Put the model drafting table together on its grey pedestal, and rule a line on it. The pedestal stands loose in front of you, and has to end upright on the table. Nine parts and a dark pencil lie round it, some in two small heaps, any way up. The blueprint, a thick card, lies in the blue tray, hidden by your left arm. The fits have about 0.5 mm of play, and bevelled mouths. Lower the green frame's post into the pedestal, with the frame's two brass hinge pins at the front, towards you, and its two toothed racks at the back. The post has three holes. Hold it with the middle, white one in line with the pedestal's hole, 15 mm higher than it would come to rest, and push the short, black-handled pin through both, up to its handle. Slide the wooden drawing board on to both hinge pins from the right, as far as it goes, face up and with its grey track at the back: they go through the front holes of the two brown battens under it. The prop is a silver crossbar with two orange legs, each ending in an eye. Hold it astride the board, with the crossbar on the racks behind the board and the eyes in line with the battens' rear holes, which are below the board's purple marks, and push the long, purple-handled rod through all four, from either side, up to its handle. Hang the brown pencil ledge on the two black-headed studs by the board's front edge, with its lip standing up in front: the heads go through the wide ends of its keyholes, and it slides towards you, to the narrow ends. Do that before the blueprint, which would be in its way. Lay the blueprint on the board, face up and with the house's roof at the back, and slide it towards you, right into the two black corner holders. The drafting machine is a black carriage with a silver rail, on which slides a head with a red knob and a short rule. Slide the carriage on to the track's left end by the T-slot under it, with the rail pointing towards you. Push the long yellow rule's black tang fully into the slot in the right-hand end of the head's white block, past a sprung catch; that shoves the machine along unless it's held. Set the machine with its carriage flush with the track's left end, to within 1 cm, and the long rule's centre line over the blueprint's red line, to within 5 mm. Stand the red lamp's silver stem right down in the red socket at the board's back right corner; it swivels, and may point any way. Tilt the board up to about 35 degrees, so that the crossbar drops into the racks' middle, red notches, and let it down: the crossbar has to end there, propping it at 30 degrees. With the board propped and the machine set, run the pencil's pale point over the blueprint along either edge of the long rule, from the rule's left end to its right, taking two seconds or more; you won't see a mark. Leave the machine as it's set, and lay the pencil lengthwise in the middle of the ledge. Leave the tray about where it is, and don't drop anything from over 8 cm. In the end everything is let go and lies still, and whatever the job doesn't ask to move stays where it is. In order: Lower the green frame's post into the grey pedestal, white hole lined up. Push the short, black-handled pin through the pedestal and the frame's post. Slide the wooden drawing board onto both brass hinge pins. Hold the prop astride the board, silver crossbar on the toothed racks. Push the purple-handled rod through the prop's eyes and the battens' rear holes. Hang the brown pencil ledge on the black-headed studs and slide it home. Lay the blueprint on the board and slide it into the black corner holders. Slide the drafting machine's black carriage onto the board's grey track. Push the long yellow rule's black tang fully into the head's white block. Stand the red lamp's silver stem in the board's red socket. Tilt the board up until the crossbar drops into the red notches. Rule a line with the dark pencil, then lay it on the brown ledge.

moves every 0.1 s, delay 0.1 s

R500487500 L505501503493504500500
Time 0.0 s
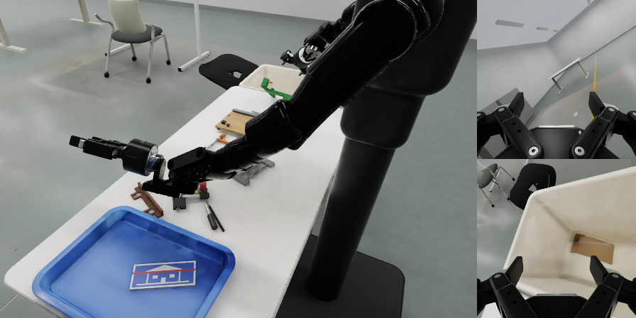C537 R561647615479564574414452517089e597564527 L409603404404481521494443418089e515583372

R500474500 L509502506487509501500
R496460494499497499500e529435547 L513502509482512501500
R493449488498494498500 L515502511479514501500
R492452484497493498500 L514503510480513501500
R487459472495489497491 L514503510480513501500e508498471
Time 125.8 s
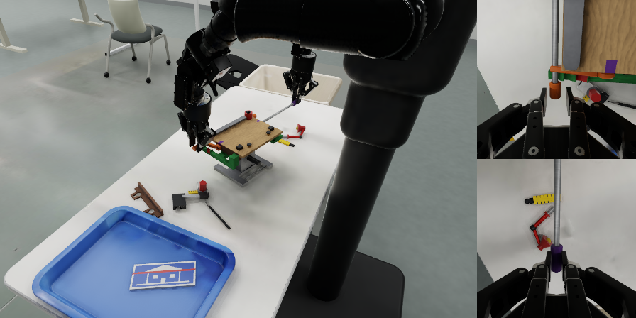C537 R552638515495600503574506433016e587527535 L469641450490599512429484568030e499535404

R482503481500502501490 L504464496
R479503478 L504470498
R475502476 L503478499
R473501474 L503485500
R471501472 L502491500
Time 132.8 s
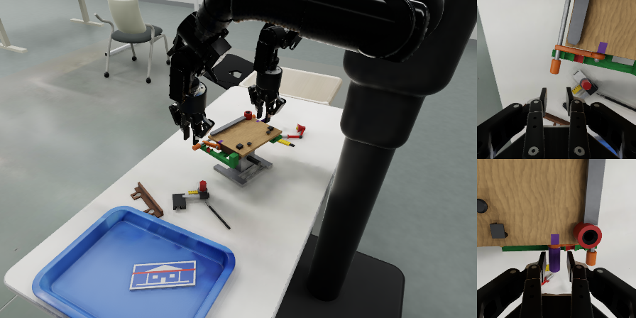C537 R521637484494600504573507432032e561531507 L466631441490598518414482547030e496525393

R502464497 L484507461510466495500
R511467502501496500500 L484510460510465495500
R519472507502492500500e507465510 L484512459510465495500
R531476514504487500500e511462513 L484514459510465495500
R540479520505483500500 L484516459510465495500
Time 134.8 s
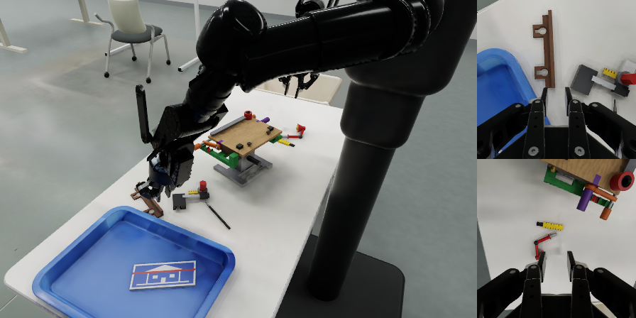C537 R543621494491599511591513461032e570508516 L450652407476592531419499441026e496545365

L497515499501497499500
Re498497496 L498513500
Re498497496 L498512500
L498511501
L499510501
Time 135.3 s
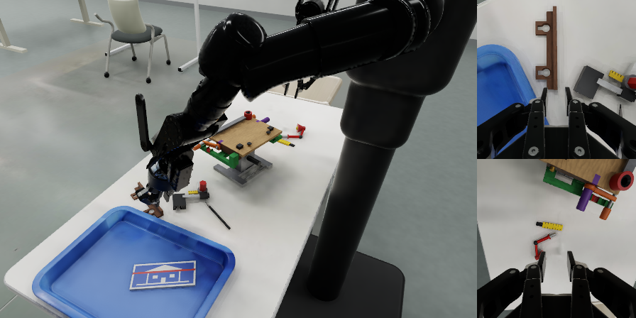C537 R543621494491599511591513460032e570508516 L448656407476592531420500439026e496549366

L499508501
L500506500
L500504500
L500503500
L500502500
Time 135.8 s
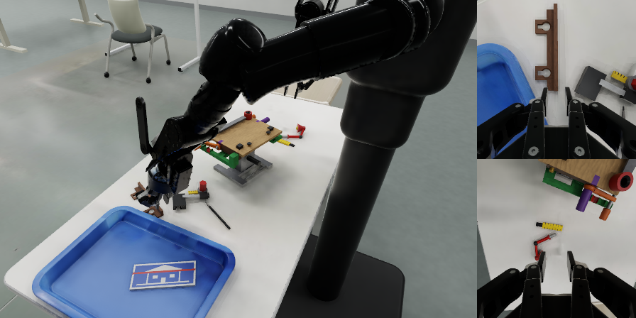C537 R543621494491599511591513460032e569508515 L448658407476592531421500439026e497551367

hold
hold
hold
hold
hold
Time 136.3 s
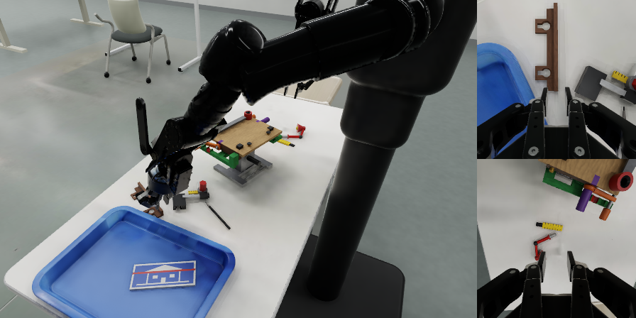C537 R543621494491599511591513460032e569508515 L448658407476592532421500439026e497553368

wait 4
L498507502
L496514504500499500500
L494521506
L493526508
L494523507
L496519506
L498513504
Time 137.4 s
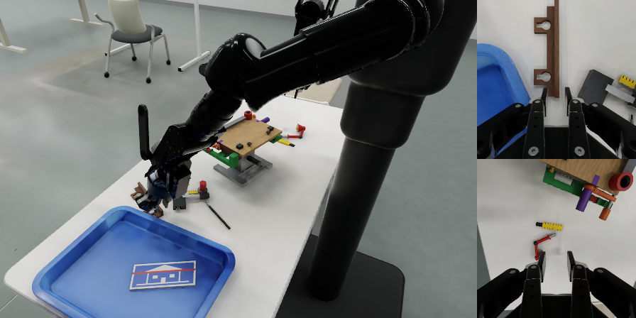C537 R543621494491599511591513460032e570508515 L446664409476592531421500439026e498558371

L499509502
L499506501500499500474
L500504501500499500474
L500502500500499500487
L500502500499500500495
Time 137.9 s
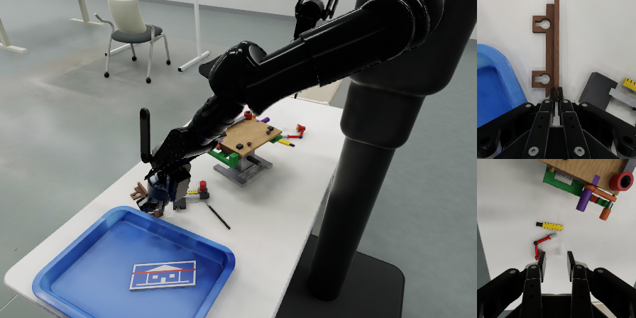C537 R543621494491599511591513460032e570508515 L446666410476592532421500438007e499561373

L501502500499500500495
L501502499499500500495
L502500499
L502499499
L502493499
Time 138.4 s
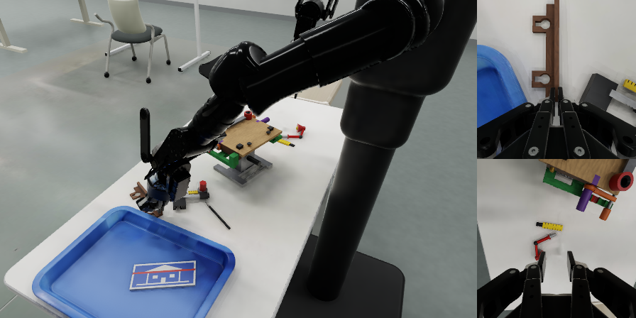C537 R543621494491599511591513460032e570508515 L446666410475592531421500438007e499560373

L502487499
L501480499
L499473499
L498477499
L498482499
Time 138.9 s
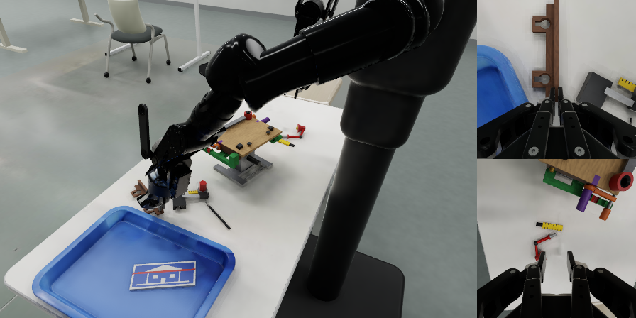C537 R543621494491599511591513460032e570508515 L447662410476592531421500438007e498557371

L498488499
L499492499
L499494499
L499495499
L499496499
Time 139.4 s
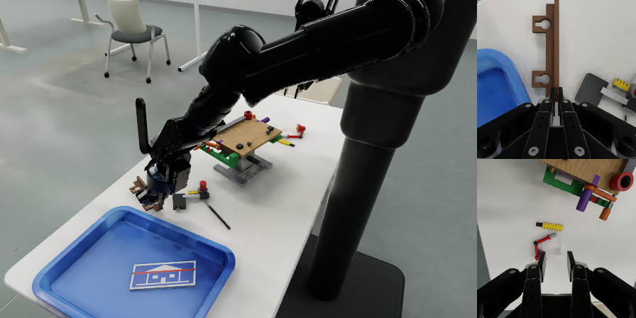C537 R543621494491599511591513460032e570508515 L446659410476592531421500438007e497554370

L499498500
hold
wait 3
L502489501500502500495
L505478502500504500495
L516463507500511500495
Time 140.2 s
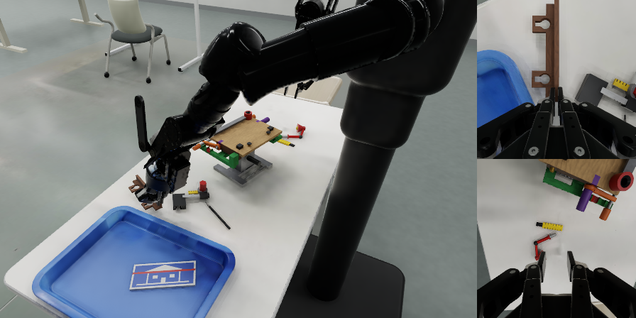C537 R543621494491599511591513460032e570508515 L447656410476592531421500439007e496549368

L525453511500517500494
L535446515500523500495
L543443518500527500495
L548443520500531500495
L552445521500533500495
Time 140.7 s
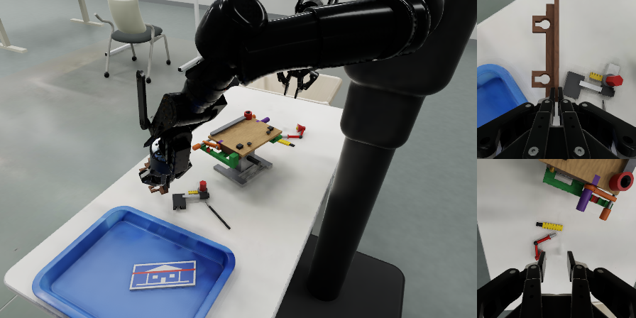C537 R543621494491599511591513460032e570508515 L454643414482592535411500455007e496539364

L553448521500534500495
L555451521500534500495e509463484
L555456521500535500494e508468487
L555460521500535500495
L555465522500535500494
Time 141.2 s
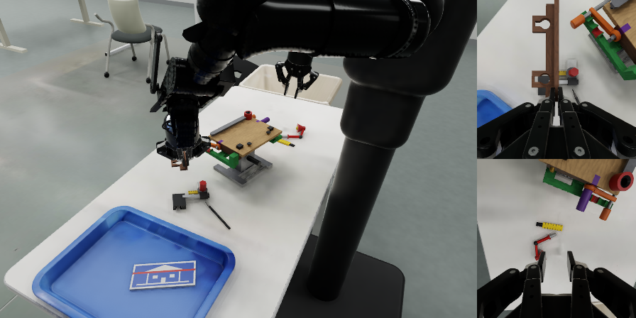C537 R543621494491599511591513460032e570508515 L469630420495592539401500487007e497527360

L555468522500535500495
L555474522500535500494
L555479520499535500494
L555484521500536500495
L555488521500536500495
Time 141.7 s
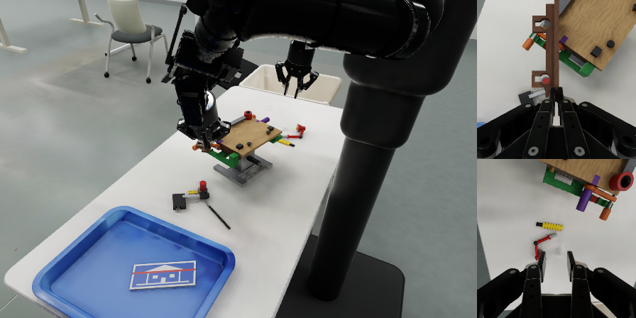C537 R543621494491599511591513460032e570508515 L484622426508592539402500520007e498521361

L555494521500536500495
L555498520499536500495
L543500515499528500495
L540504514499526500495
L536506513500524500495
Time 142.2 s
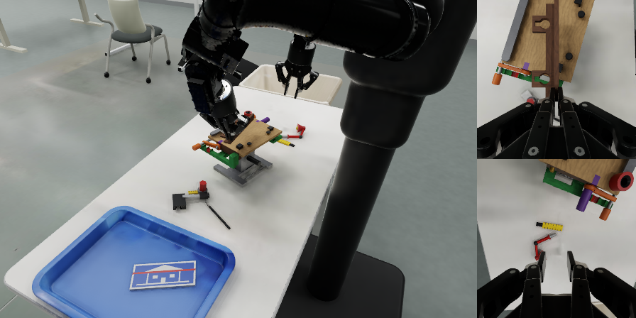C537 R543621494491599511591513460032e570508515 L497620432519592534413500549007e497519367

L534508512500522500495
L529508511500518500495e497499526
L522510508500514499495e497500524
L517512506500510499495
L511513504500507500495
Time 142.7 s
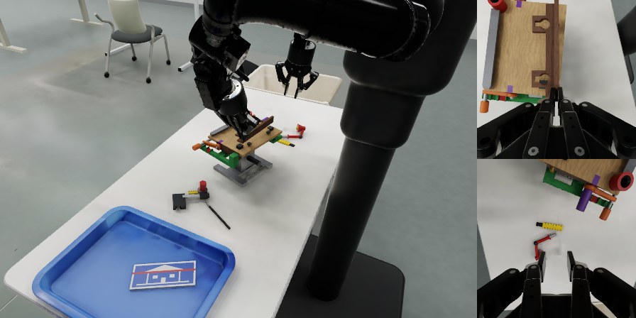C537 R543621494491599511591513460032e570508515 L505623435525592530423500564007e496520373

L507513503500505500495
L506513502500504500495
L505513501500503500495
L505512501
L504512500500503500495e499504512
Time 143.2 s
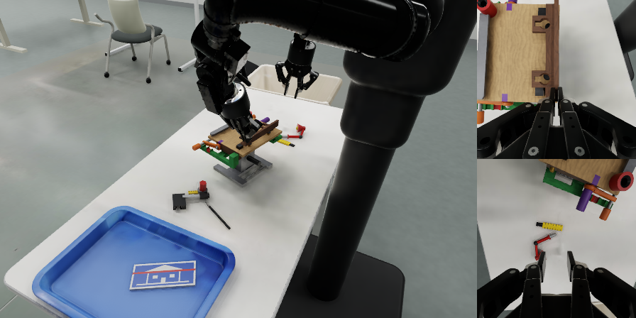C537 R543621494491599511591513460032e570508515 L507626435526592529426500567007e495521376

L504510500e499502511
L503507500
L502504500
L501502501
hold
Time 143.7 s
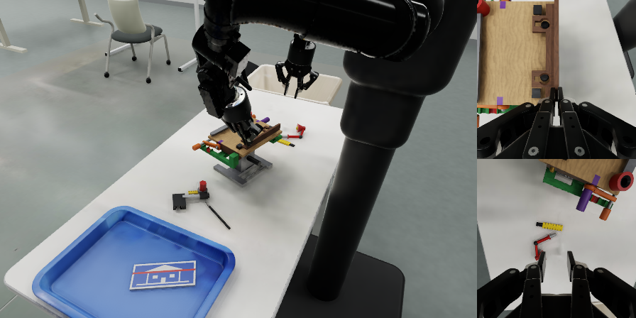C537 R543621494491599511591513460032e570508515 L508628435526592528427500568007e495522378

hold
hold
hold
hold
hold
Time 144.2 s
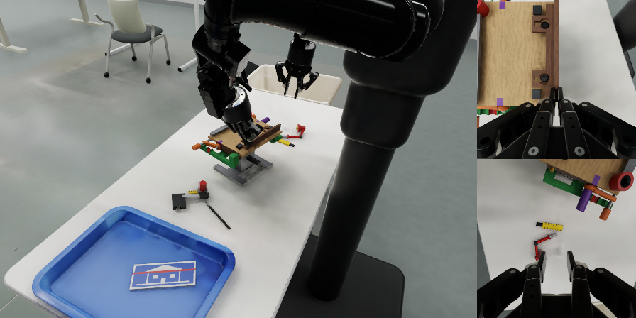C537 R543621494491599511591513460032e570508515 L508628436526592528427500569007e495522379

hold
L501500500498499499495
L501499500497498498495
L501501500497498498495
L501502500498499499495
L501503500
L501504500
L501505500e500500508
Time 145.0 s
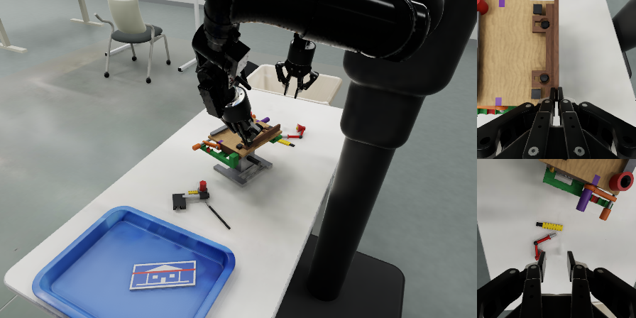C537 R543621494491599511591513460032e570508515 L508628436527593527426502568007e495522380

L501506500e500501509
L501507499
L500506499
L499506499
L499506499
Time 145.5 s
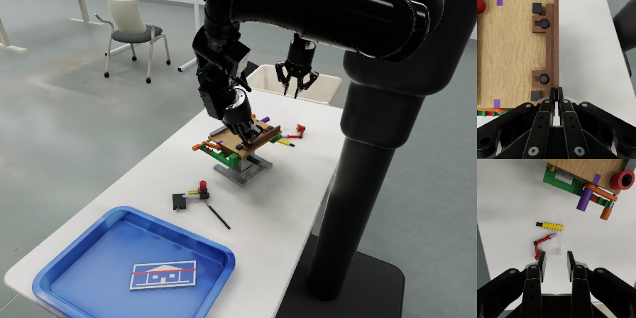C537 R543621494491599511591513460032e570508515 L508630436527593527426502568007e495522382

L500506499
L501505499
L501504499
L501503499
L501502499
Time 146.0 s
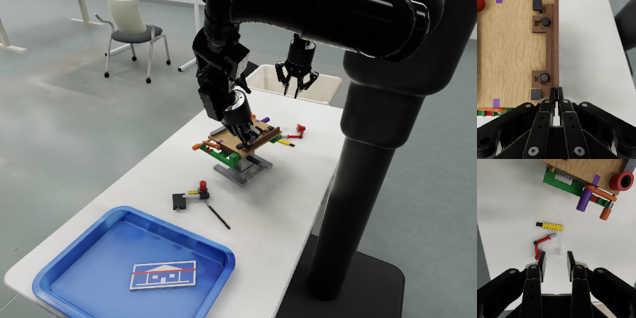C537 R543621494491599511591513460032e570508515 L508631436527593527426502568007e495523383

L501502499
L501501499
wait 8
L500500500500500500514
L500500500500500500507
hold
hold
hold
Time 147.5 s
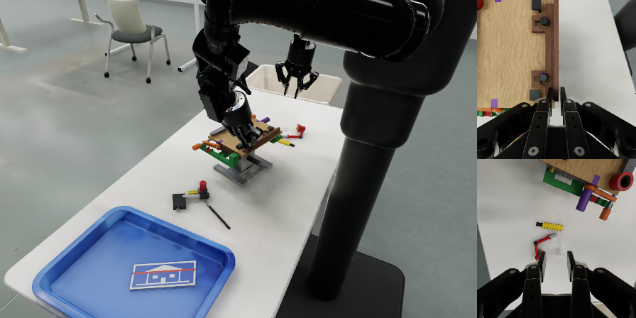C537 R543621494491599511591513460032e570508515 L508631435527592526426502568013e495523383

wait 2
L500499500
L500498500
L505498505
L509498510
L513498516
L516498520
L518499522
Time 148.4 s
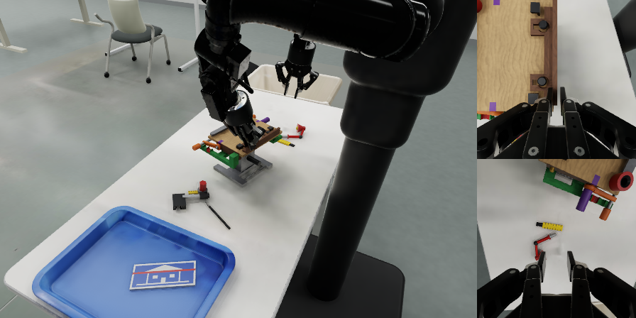C537 R543621494491599511591513460032e570508515 L510631437527593526426503567013e495523384

L519499523
L519499523
L518499521
L516499519
L514499517
